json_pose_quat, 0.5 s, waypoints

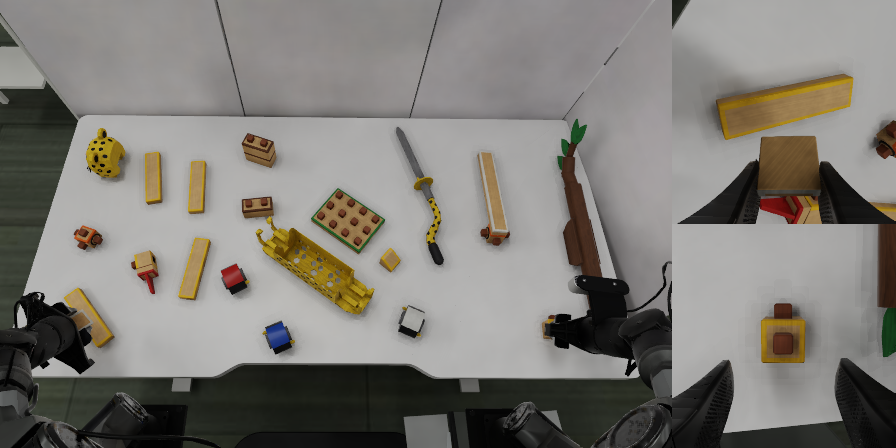R 177 -428 75, 26 -2 -97, -9 -100 0, 58. L 167 433 98, 42 16 -90, 67 61 42, 31. Camera 4 -2 856, 43 -1 -90, 2 -100 2
{"right": {"position": [0.177, -0.428, 0.075], "rotation": [0.005, 0.990, -0.047, 0.129], "gripper": 0.058}, "left": {"position": [0.167, 0.433, 0.098], "rotation": [0.160, 0.409, 0.884, 0.164], "gripper": 0.031}}

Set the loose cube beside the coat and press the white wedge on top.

{"right": {"position": [0.185, -0.428, 0.045], "rotation": [0.003, 0.991, -0.048, 0.128]}, "left": {"position": [0.168, 0.432, 0.098], "rotation": [0.160, 0.408, 0.884, 0.163], "gripper": 0.000}}
